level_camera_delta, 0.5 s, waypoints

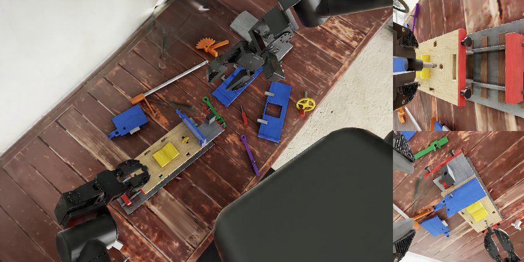R 68 745 355, -57 74 -34, -79 -61 -1, 69. L -175 823 98, 55 71 44, -63 1 78, 20. Camera 953, 0 96 27, 100 0 0

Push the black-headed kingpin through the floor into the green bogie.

R500500500500500500501 L496503502500499501480
